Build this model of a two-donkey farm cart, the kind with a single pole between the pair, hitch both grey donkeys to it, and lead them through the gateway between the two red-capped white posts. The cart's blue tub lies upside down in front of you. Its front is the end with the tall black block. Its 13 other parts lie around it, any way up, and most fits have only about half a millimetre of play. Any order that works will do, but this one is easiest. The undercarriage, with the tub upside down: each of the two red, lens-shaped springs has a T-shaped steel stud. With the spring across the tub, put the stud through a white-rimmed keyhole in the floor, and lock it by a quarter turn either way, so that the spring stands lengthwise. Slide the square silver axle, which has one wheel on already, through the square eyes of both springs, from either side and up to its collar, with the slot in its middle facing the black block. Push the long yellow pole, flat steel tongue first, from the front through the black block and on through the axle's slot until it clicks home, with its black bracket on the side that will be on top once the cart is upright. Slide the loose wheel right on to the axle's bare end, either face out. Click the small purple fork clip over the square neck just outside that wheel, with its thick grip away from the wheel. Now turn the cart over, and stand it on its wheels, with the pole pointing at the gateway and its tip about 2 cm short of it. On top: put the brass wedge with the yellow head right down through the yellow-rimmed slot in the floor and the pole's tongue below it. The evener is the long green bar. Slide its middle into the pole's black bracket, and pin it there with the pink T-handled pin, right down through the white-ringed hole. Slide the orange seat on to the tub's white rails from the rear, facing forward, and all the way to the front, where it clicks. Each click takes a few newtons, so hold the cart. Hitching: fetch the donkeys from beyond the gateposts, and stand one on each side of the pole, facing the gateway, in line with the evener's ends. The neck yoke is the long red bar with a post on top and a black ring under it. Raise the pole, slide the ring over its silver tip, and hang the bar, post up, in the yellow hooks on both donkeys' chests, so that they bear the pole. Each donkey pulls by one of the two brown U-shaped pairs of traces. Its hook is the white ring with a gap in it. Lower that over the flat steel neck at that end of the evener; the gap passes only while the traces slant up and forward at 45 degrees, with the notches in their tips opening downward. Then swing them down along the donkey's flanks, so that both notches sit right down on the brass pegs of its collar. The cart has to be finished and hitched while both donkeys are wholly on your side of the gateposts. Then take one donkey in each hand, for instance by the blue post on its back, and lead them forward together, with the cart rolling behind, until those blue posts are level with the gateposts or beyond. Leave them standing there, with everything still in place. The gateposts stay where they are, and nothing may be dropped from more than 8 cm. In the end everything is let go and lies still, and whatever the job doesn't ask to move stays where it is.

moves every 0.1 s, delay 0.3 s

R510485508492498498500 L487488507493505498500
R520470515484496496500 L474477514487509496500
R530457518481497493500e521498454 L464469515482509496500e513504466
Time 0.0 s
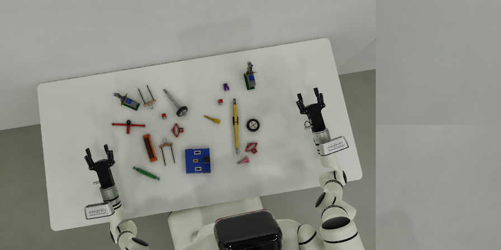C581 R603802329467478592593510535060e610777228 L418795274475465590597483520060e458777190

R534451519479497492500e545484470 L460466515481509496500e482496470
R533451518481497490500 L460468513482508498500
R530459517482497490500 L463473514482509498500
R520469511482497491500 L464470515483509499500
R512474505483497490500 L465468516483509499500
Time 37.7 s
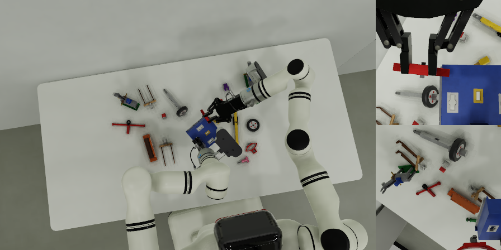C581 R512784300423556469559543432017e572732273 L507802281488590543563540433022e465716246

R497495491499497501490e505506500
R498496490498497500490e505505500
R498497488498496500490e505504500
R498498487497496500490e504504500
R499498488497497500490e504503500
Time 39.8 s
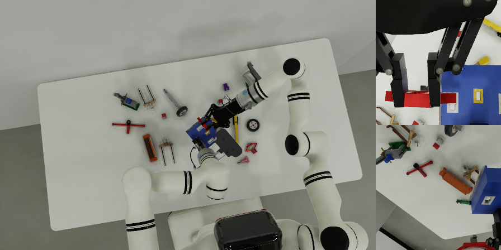C581 R510778292426555460565542437017e577737274 L507802281488590543563540433022e465716246

R500499508505500500490e509500502
R499499506504500500490e510500502
R499500504504499501490e510499502
R499501502503499501490e511499502
R499502500e511499502
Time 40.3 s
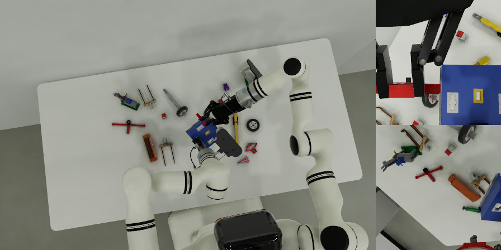C581 R509777295426557464565548441017e580737274 L507802281488590543563540433022e465716246

R500504499501499500490e511499502
R500505497e511497502
R501506495498500500490e511498501
R502508493497500500490e510498501
R503509494496500499490e509498501
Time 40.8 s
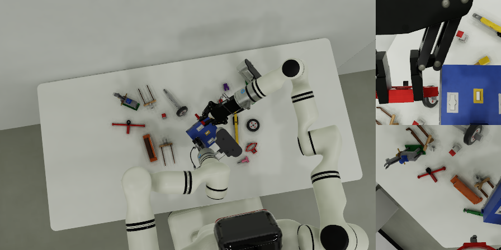C581 R508778295426558465566551445017e585736275 L507802281488590543563540433022e465716246

R503509494496501499490e508497501
R503508495496502499490e510499500
R504509495495502499490e509499500
R504509496495502499490e507498500
R504508497496502499490e506499500
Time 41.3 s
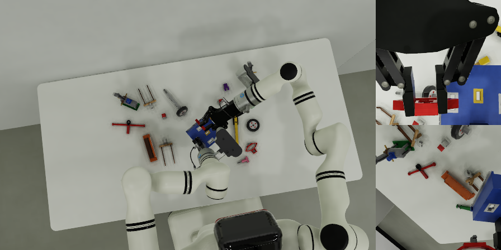C581 R509782291427556461567547442017e590736276 L507802281488590543563540433022e465716246

R503506498497502499490e506500500
R503505499497502499490e505500500
R502503501e504500500
R501502502e503500500
hold
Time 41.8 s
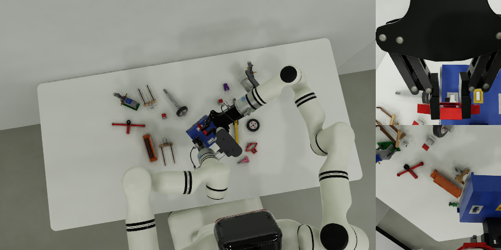C581 R511785288427555458567541438017e593736276 L507802281488590543563540433022e465716246

hold
R501500502
hold
hold
hold
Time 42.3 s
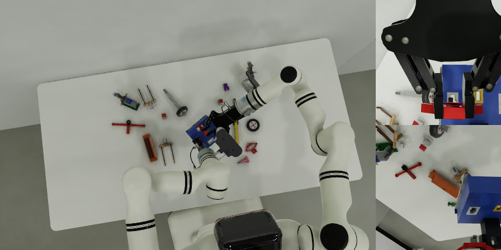C581 R511786288427554458566540437017e594735276 L507802281488590543563540433022e465716246

hold
R499504499503507496490 L499501500502504498490
R499508497505512493490 L499501501504508496490
R503507495505507496490 L498502501503505497490
R503507499503502499490 L498501501502502498490
R501507503 L500500500501503498490
R500508503 L499500500502503499490
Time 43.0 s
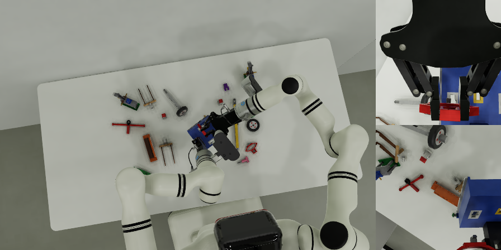C581 R510787288427560468562539432017e603737274 L507802281493588546559541431022e461716245

R499508502 L499500501502503499490
R499507501500500499490 L500501500502503498490
R499506500 L499501501502502498490
R499503500
hold
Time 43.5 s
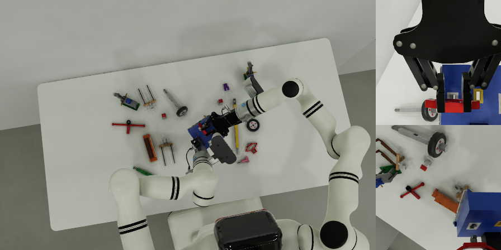C581 R511791289427561470561540431017e605738273 L507802282498587549557542429022e457717244

hold
hold
R499501501
R499502502
R499503501
R499503501
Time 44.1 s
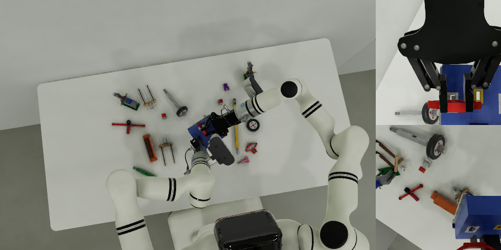C581 R510792289427561470561540431017e604738273 L507802282500586550556542429022e456717244

R500504501
R500504500
R500504500
R500504501
R500504501
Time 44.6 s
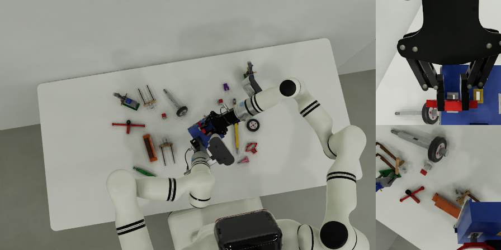C581 R510793290427561470561540431017e602739274 L507802282500586551556542429022e456717244

R500503501
hold
hold
hold
hold
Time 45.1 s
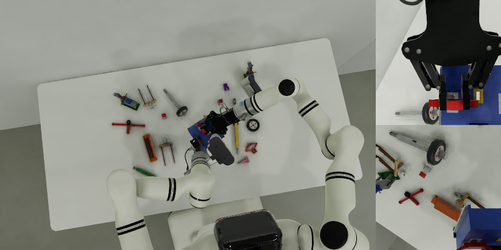C581 R510795291427561470561540431017e601739274 L507802282500586551556542429022e456717244

R500502501500501500490
R499504501
R500503501
R500502501
R501501502
R501501502
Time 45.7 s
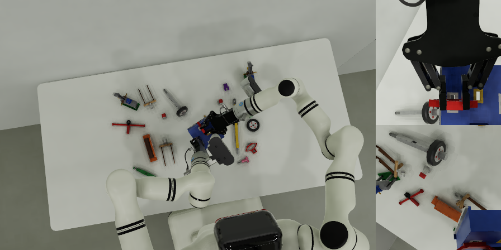C581 R510796291427561471561540431017e601740273 L507802282500586550556542429022e456717244

R501501501
R500501501
R501501501
R501501501
hold
